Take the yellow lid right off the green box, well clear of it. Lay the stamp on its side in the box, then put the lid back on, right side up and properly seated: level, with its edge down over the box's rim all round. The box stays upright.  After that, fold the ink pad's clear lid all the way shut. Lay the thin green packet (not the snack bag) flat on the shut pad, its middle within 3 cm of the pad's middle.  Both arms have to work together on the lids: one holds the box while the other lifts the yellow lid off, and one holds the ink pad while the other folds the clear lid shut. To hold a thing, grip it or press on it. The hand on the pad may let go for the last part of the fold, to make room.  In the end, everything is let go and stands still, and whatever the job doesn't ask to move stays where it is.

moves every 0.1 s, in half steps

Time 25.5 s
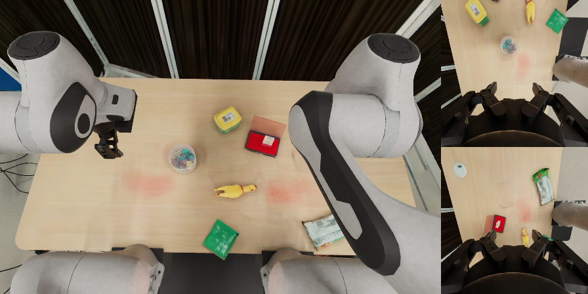C568 R563652314499600499496499400085e561567196 L438654315501600499498499400085e435567197

R488512518500496503500 L516514516501496494492
R477524536500492503500 L532528531503492490492
R459542564498486504500 L555552552506488484495
R452550577497482507500 L567562563506484481500
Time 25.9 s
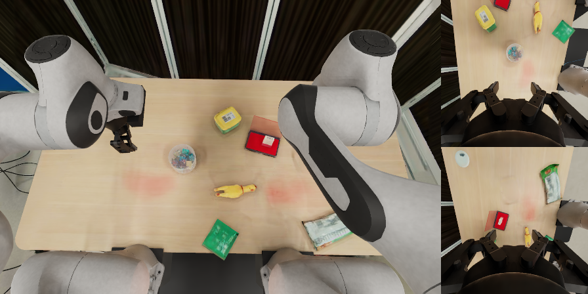C568 R558657321498600499502499400085e562563205 L444659320508600501504501400077e435564204

R448552582497482510500 L573564568506482478500
R451550579497484507500 L572562569506482478500
R450548578497484507500 L571560568508484477500
R447550577499482508500 L570562563508484477500
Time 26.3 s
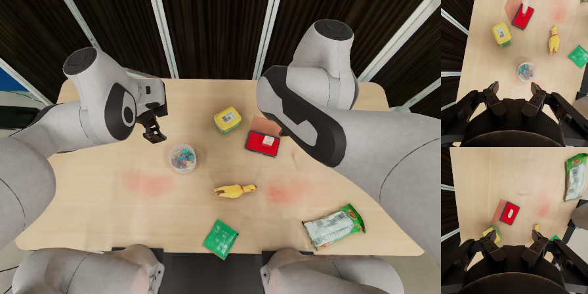C568 R546669339492600496517497401085e561560231 L461674336525596509519505402077e435560225

R449556576499480508500 L570566560508482477500
R449558573499480508500 L572568559508482477500
R445560567497480510500 L575572552509480474500
R442562564497478510500 L573570546510480473500
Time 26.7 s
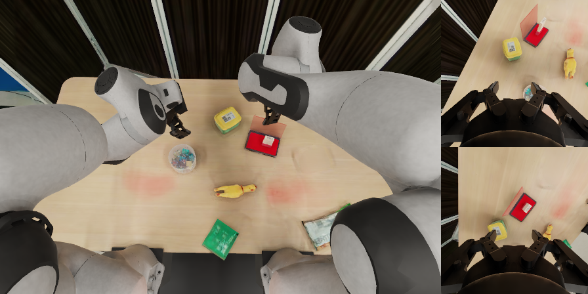C568 R535681353487599493532497405085e558562252 L476689346539590519534505406077e440561245

R468538538498488504500 L543544529508488484500
R464540533497486507500 L539540524507490485500
R479520515499490506500 L528524515503490488500
R461548531497486507500 L544550517506488484500
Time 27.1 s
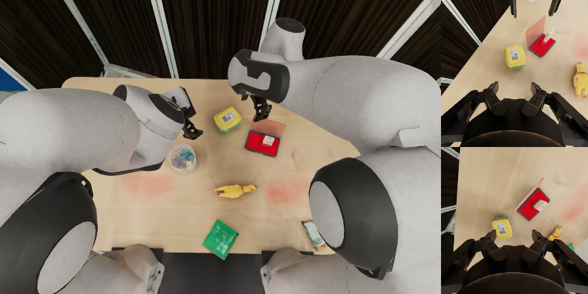C568 R528689359484598490541498409085e555567264 L484697350547584526543504410077e446564257

R478532521500490503500 L533538516505490489500
R461546531497486507500 L545550522509486481500
R478526518499488506500 L529534513505488487500
R461548528497484507500 L548556519509486481500
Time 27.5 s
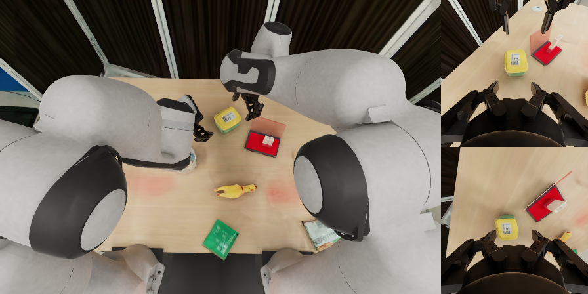C568 R522697363482597487550498414085e553572273 L492706353553578533551502414077e451569267

R464548528497482507500 L548554519507484483500
R456552531497486507500 L548556519509486481500
R481526518500494503500 L523528511504492492500
R496502505 L503502508
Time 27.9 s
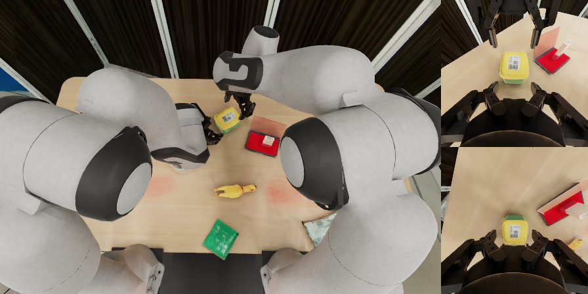C568 R516705368480597485557499418085e551578281 L499715356558571540558500418077e455575275

R502492499 L497494502
hold
R500504497
hold
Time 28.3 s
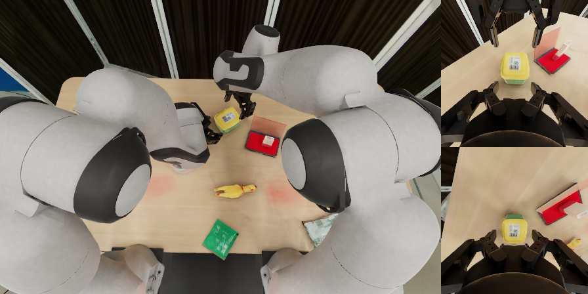C568 R516704368480597485557499418085e552577280 L499714356557571541558500418077e455574275

hold
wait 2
R493504493 L500500500500502500500
R484506484498504501500 L501500502500504500500
R484522484 L511512509
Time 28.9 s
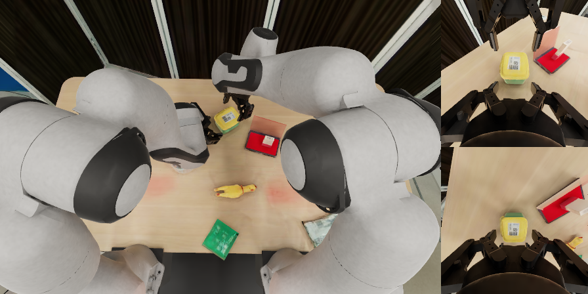C568 R515705366479597485556499417085e551577280 L499714355558571540557500418077e455574275

R487536489 L522524516
R494542495 L526534519
R492538496 L524530517
R493522497 L515518514
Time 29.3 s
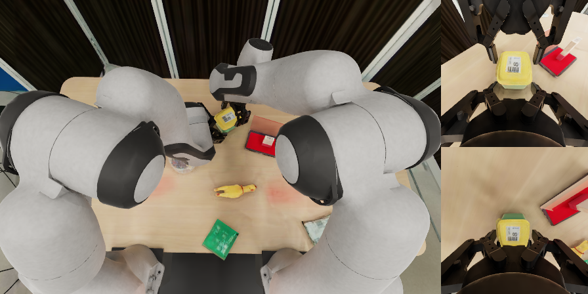C568 R513713365479597485556499417085e550580283 L504720358558571539557499418077e458579280

R495516496 L511512509
R498508497 L505506504
R499504498 L502502503
R500498500503498500475 L500500503500500500472
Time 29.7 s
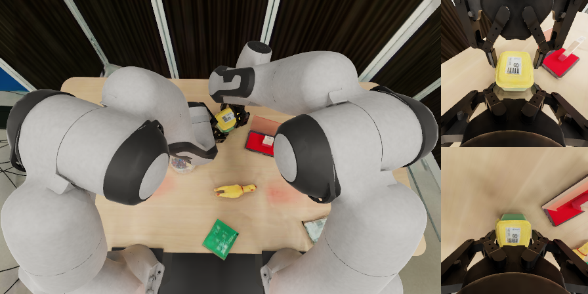C568 R512715364479597485556499417083e550581284 L505721360558571540557500418076e459580281

R499498498501498502475 L500500500500500500472
R500500497500500500478 L500502500500502500475
R500498497500500500488 L500502500500502500485
R500500497500500500488 L500502500500502500486
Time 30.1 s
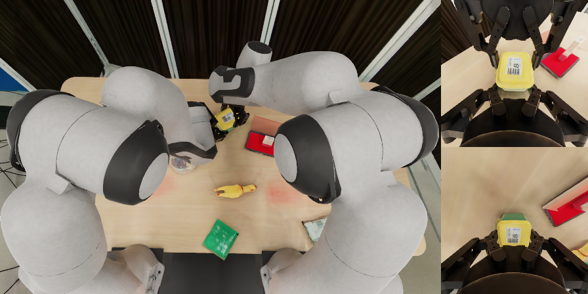C568 R512715364479597485556500417072e550581284 L505721360558571539556500417063e459580281

R500500497500500500488 L500502500500500500486
L500502500500500500486
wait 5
R499502498 L500504500
hold
hold
hold
hold
R500496500
R500490500
R500468500
R497448500
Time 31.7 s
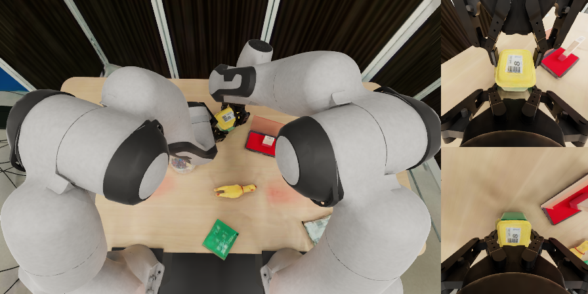C568 R512711364479597485556499417072e550579282 L505721360558571539556500417063e459580282

R498446501
R502456506
R526464501
R546458496
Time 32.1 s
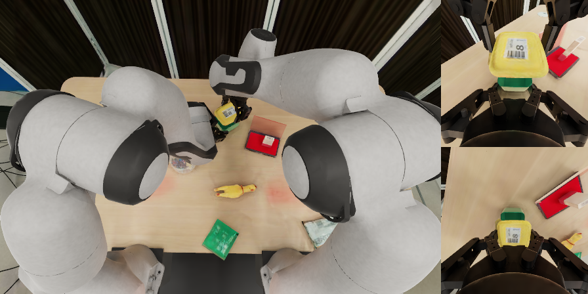C568 R513703363479597485556499417072e551575278 L505721360558571539556500417063e459580282

R568466488
R571482486
R569494487 L500502500500500500514
R569492487 L500502500500500500514
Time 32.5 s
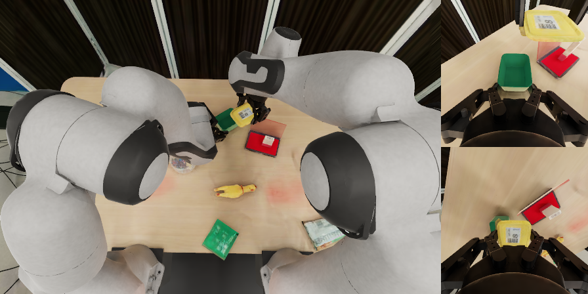C568 R527699360479596484556499417072e556571272 L505721360558571539556500417063e459580282

R569486483 L487488492500500500514
R567488477 L474468484500500500507
R565490473 L463450475
R562490470 L462448471
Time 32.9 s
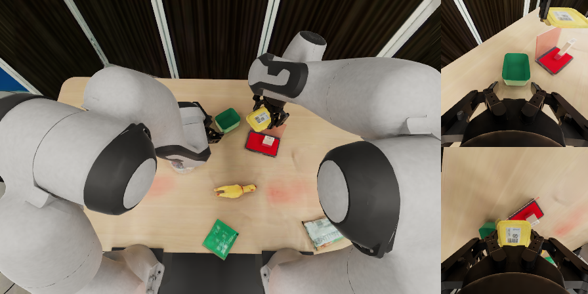C568 R543696353479596485556499417072e559567265 L500715357558571540557500418077e455575276

R562490466 L471430469500504500500
R560490464 L478408469500508500500
R558490461 L525424473500528503500
R557490459 L569464473498546504500
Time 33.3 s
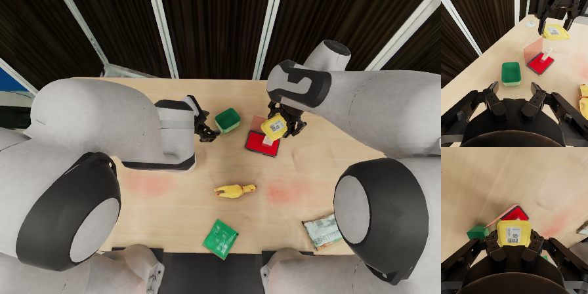C568 R553695345478596485556499417072e562564258 L498700352561571535548502412077e449567263

R555490456 L594508480493550505460
R556492455 L585512488497550507460
R556492455 L584508487499550506462
R557490456 L586508485496550505472
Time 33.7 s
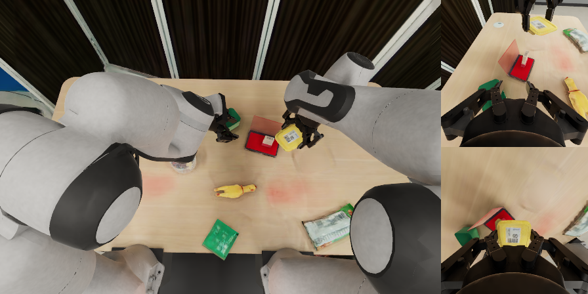C568 R564694335478596485556499417072e564562250 L518702347567574508511502401055e454570269

R557490456 L586510485497550507481
R556490455 L584510487497550507490
R546492465 L568506488498540504500
R536492474 L551506493498530504500
